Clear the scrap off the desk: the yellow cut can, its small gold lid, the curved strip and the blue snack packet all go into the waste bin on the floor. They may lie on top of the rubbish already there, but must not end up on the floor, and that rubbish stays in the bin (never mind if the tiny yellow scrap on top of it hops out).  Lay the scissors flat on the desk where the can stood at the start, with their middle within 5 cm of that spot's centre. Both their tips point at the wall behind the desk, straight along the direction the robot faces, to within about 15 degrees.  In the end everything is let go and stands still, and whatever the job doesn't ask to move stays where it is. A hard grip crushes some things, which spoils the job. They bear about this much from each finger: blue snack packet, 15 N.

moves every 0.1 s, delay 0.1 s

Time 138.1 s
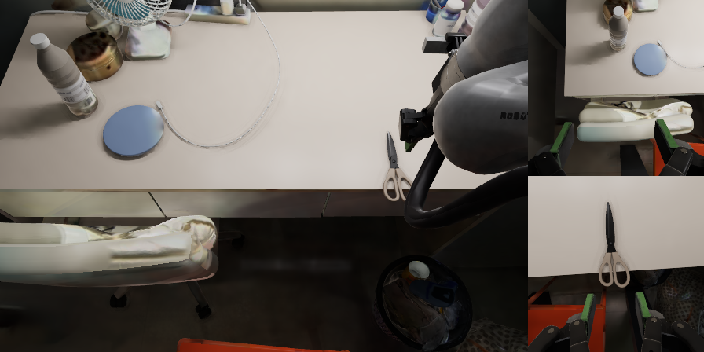C562 R571641338501599511600499498050e595510237 L391578317499586550600501501090e412537166

R497502506
R498501506
R498500505
R499499504
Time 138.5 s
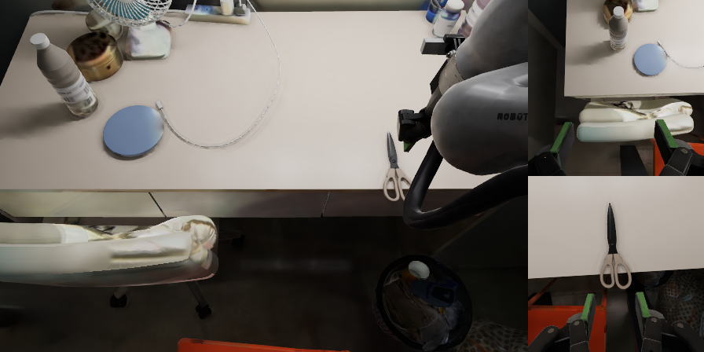C562 R571642339500599512600500498050e595511238 L391578317499586550600501501090e412537166

R499498503
R499499501
hold
hold
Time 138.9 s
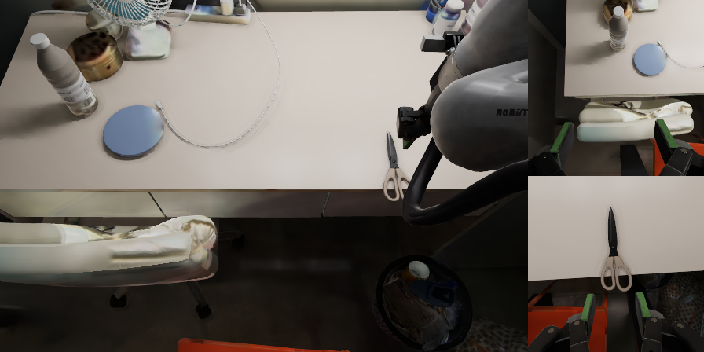C562 R571641340500599512600500498050e595511238 L391578317499586550600501501090e412537166

hold
hold
hold
hold
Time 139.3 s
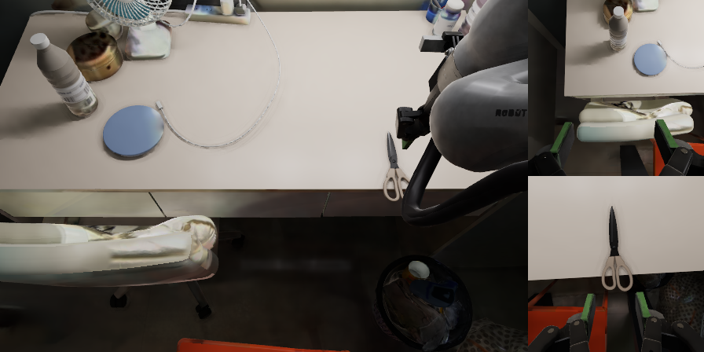C562 R570641340500599512600501498050e595511238 L391578317499586550600501501090e412537166

hold
hold
hold
hold
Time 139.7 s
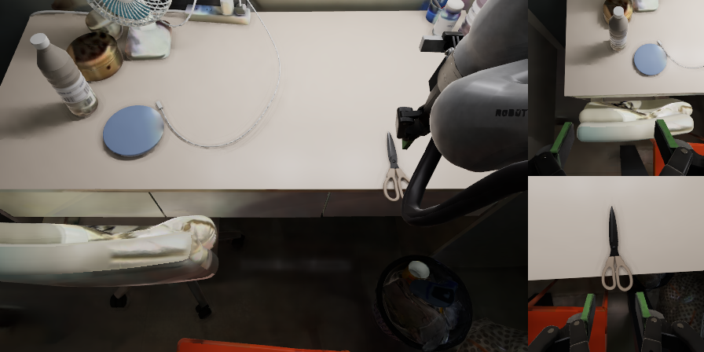C562 R570641340500599512600501498050e595511238 L391578317499586550600501501090e412537166

hold
hold
hold
hold
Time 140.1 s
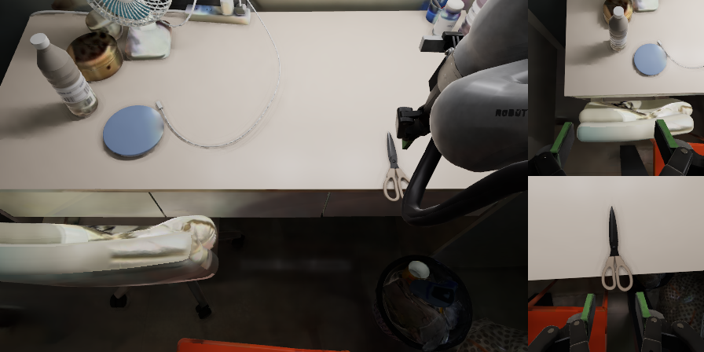C562 R570641340500599512600501498050e595511238 L391578317499586550600501501090e412537166

hold
hold
hold
hold
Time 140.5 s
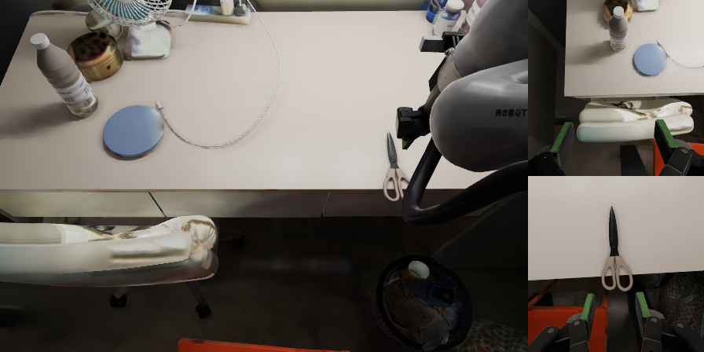C562 R570641340500599512600501498050e595511238 L391578317499586550600501501090e412537166

done
